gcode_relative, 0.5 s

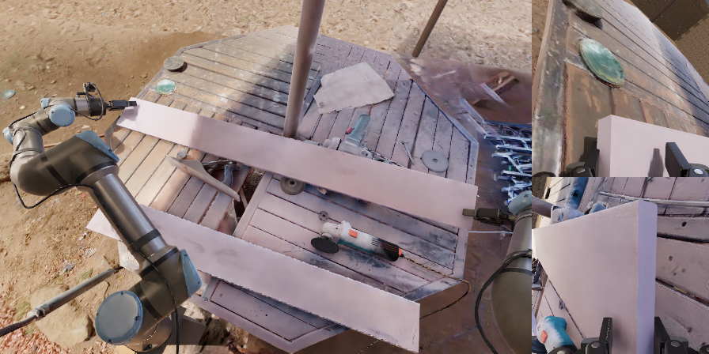R 716 -494 97, 6 84 -53, 32 -52 -79, 35. L 686 865 46, 74 -57 -37, -19 -70 69, 55. Camera 92 -41 1010, 45 21 -87, 41 -91 0

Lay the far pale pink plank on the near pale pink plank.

T1 G91 G1 X-14.5 Y-1.8 Z27.1 A0.0 B0.0 C0.0 S19.3
T2 G91 G1 X-10.2 Y-2.0 Z31.0 A0.0 B0.0 C0.0 S36.6
